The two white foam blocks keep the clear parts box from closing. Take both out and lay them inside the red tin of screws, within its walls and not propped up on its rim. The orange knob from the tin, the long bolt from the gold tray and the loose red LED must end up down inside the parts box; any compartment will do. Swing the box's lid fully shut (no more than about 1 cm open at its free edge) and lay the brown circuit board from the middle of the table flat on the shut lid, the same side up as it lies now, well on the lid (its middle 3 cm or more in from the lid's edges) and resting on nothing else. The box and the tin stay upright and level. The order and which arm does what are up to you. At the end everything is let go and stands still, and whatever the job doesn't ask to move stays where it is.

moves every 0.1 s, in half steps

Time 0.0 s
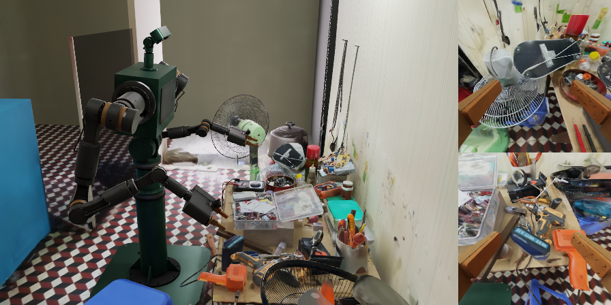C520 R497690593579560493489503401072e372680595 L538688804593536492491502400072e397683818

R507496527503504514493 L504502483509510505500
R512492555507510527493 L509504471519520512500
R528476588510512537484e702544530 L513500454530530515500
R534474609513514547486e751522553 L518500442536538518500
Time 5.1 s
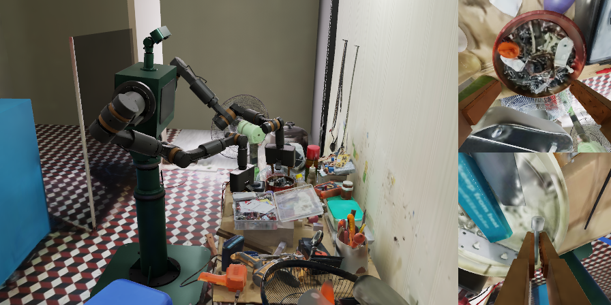C520 R515721704500600499442499418004e450653661 L565713754509597521407500537072e505644794

R498414500500486498497 L511558511506500499500
R498400500500484498497 L511554509506500499500e482520468
R504400479502480498497 L504544502e478524468
R509404457502478496497 L493540491
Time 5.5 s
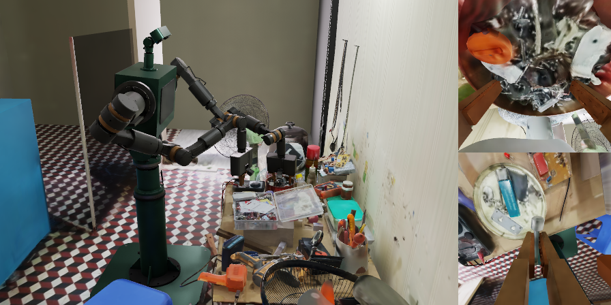C520 R514700701501600499455499411004e452653661 L567724755509597524407500538072e502647789

R516430424500478496497 L488524483496500500500
R523450399500478498497e532526438 L485508477494500503500
R526464385500480498497e534528428 L485506477487500505493
R529474378500482496497 L485506477479502508493
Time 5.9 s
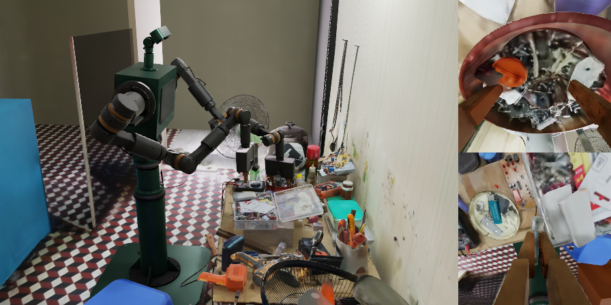C520 R519689679503600499471500404004e457657649 L564726750507598516408500538067e501649789

R525484381500482498497 L483506476473500511484
R525490379500480498497 L486504479469498513486
R525500375500480496497 L484502482475500511483
R523506377500482498497 L482500486483500506488
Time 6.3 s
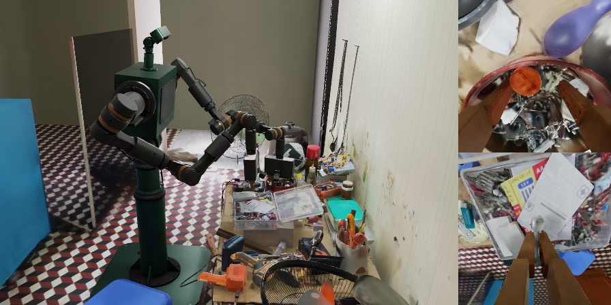C520 R524688652504600499487500401004e462662632 L560727745499600496408500538045e500651794

R523510377498482498497 L489502491490500503471e488514503
R523514377498482498497 L498502500498500502475
R517524400500486498497 L500500500500500500484
R513532420500490498497 L500500498500500500491
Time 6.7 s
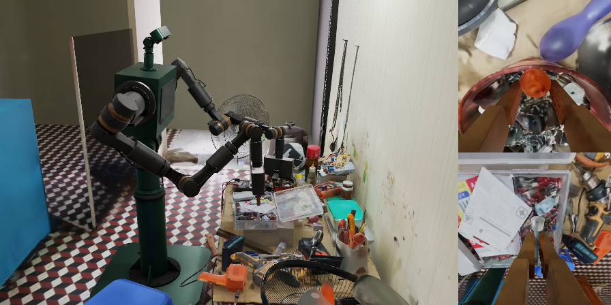C520 R528691631506600499499500400004e463665617 L560727745497600494408500538027e498653795

R505548457498494500497e487514435 L500500500500500500491
R500558486e482514448 L500498500500500500491
R497550490
R498540496
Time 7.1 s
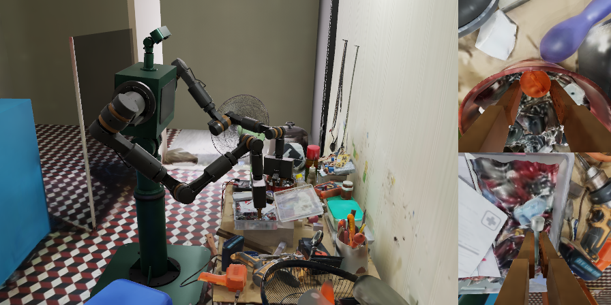C520 R529702626506600499502499400004e460668607 L560727745497600494408500538027e498653795

R498520498
R498504500e500498486
Re503498488
hold
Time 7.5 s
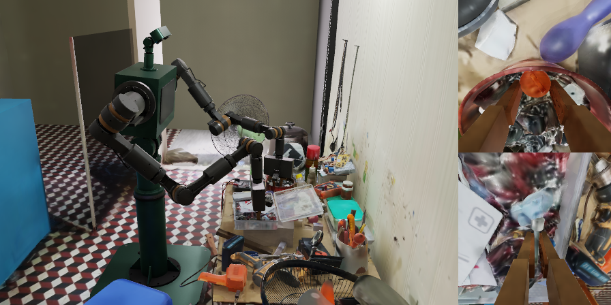C520 R528705626505600499502499400004e459669606 L560727745497600494408500538027e498653795

hold
hold
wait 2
R500500500500500500514 L502470502
R500500500500500500509 L502440504
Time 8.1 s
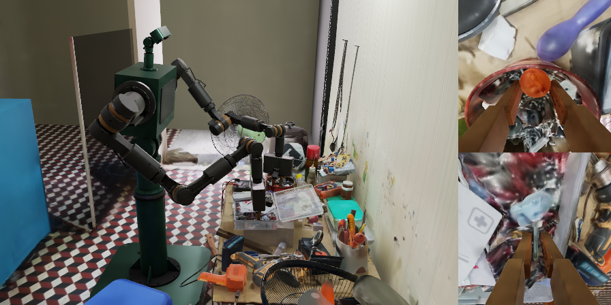C520 R528705626505600499502499400012e459669605 L559723745497600494408499538027e499653795

L497424492
Re506494477 L490420485498498500490
R500474500e515486474 L469430453488488501490
R501448494 L447442423482480500490
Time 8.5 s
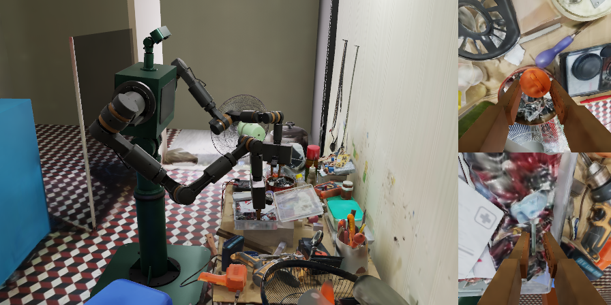C520 R528701625505600498502498400013e461667603 L555706739497599488405501531027e498653795

R497436486 L434452409480478502490
R489432475502500498500 L429456399478478504490
R480448446501500490509 L429458397478478502490
R469466419500500484509e467514419 L427458399480478502490
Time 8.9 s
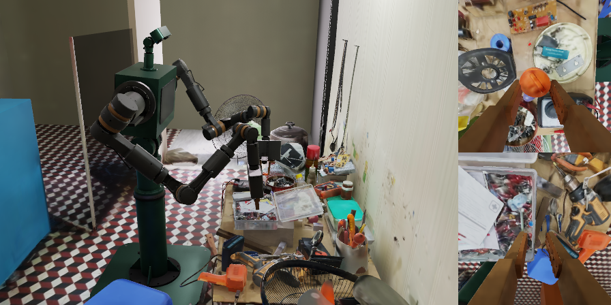C520 R525688616511599500502499400020e461666597 L540696717499596473401503513027e490660786

R462478408500500484511e453516404 L427458397480478504490
R461482400500500486508 L426458395478478504490
R460486406500500486510 L432462391478478502490
R462486414498500486507 L438468388478478502490
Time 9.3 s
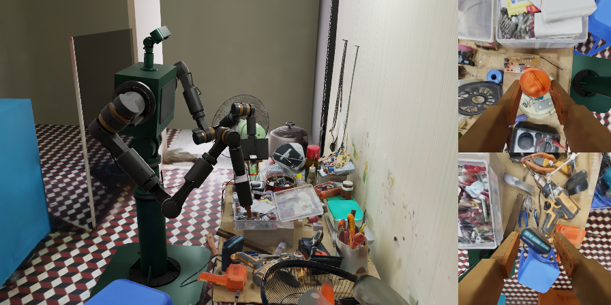C520 R517684595522598499502499400035e450669580 L525687694504591458400502494027e480664773

R469490433499500492506e451492415 L447478385480484502490
R477494450501500494500e457484418 L457488382480490500490
R487496471 L469498381482492500490
R496500496 L477504382484494498490
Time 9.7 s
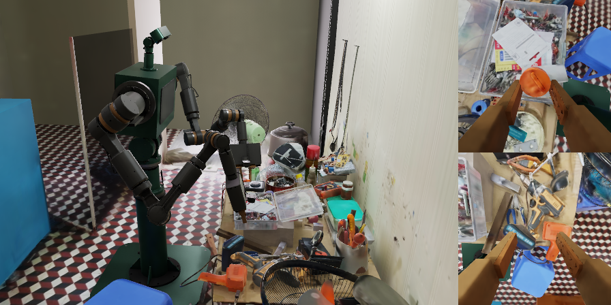C520 R513682586526596499501499400039e443668568 L518685668509583445401501485027e471664761

R498502504 L483508381484494498490
R498502504e495482468 L487512381486494500490e465476437
R498502504e494480462 L487510383486494498490e465470437
R496500498 L485508383484494498490
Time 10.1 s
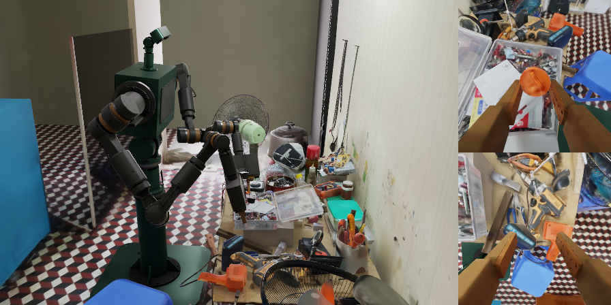C520 R513683586526597500502499400039e442666565 L516687642514576436402501480027e465659749

R498500504 L490520405488494499490
R498502504 L494528426492496499490
Re495484472 L497542452
Re497482472 L501550470
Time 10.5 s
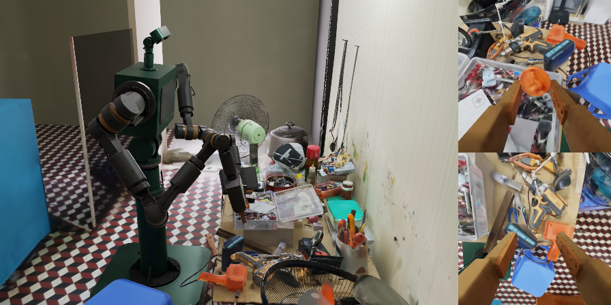C520 R513683587526597500502500400039e442665563 L514695627516572432402500478027e463653743

L502546486
L502534498
L500518500500500500514
L500504502500500500510
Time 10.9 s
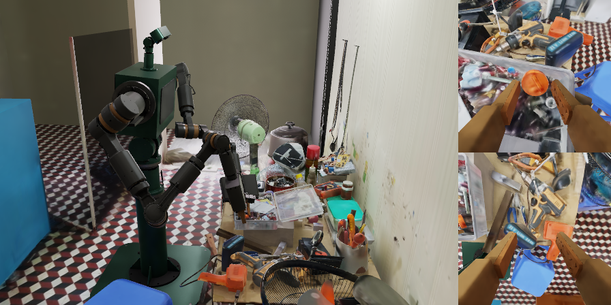C520 R513683586526597500502499400039e442664562 L515701626516572432403500478032e464652742

Re498488482 L500500500
Re498490484
hold
hold
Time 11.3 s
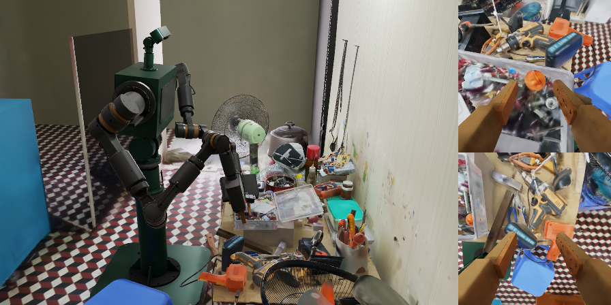C520 R513683587526597500502500400039e441663560 L515700626516572432403500478036e464652742

hold
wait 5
L499472508
L498446518
L497454528501490510500
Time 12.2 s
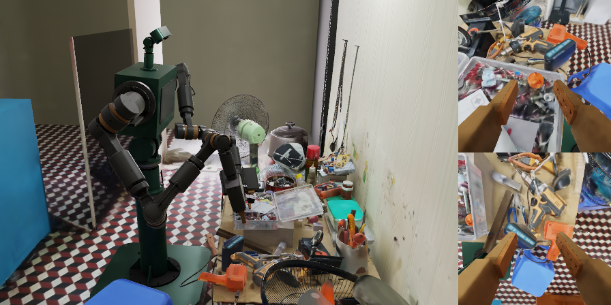C520 R513683586526597500502499400039e441663559 L514693629516572433403499476036e463654742

L498464534502478520500
L501476542503468528504
L501482548502460534500
L499484550502458536505
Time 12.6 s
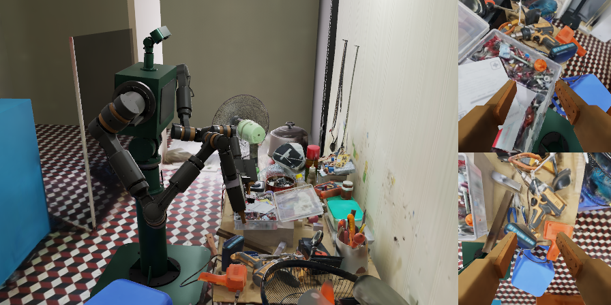C520 R513683586526597500502499400039e441663559 L515689639516578439415479451041e459656742

L500488552502460536500e494508503
L496490553502460536505e497508506
L496492555504460534500
L494496541509458529500
